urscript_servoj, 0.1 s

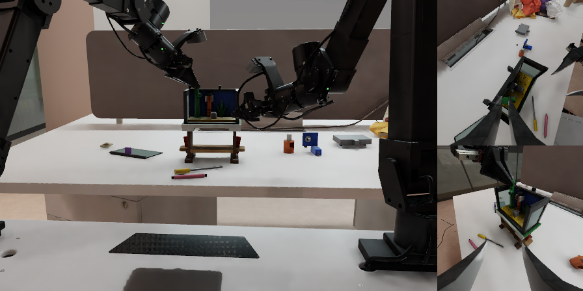R joints 17 95 44 29 -36 -11, 389 -76 133, 53 78 -34, 81 -58 -6, 59. L joints -18 117 108 -39 25 28, 488 49 189, 40 -62 -67, -84 -54 -1, 10. Camera -474 -85 264, 97 8 -23, 8 -100 0
servoj([0.3034, 1.6664, 0.7758, 0.4986, -0.6235, -0.1894]) # right
rq_move(83) # right
servoj([-0.3181, 2.0450, 1.8928, -0.6765, 0.4334, 0.4948]) # left
rq_move(225) # left

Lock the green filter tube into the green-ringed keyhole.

rq_move(79) # right
servoj([-0.3161, 2.0557, 1.9356, -0.7137, 0.4377, 0.5031]) # left
rq_move(255) # left
